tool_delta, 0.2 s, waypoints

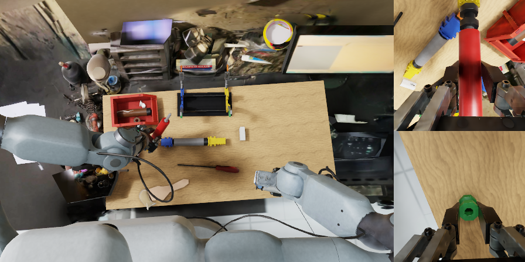R 266 1288 21, 1 100 0, 14 0 99, 22. L -127 1178 177, 27 92 28, -70 -1 72, 26. Camera 1460, 0 99 16, 100 0 0

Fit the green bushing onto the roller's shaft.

R500500492500500500478 L500500500500500500474
